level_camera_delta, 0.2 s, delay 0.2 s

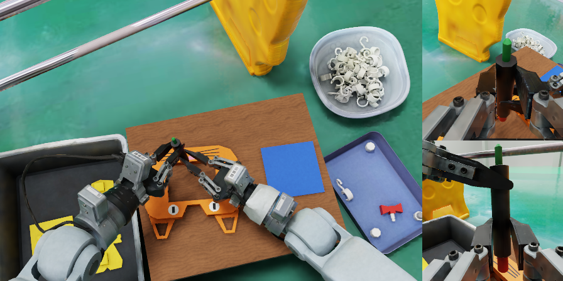R -55 927 317, -84 0 54, 54 -2 84, 18. L -66 888 325, 56 32 77, 83 -17 -53, 18. Camera 1193, 0 94 35, 100 0 0

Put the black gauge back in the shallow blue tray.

R501500501500500500485 L500500500500500500518
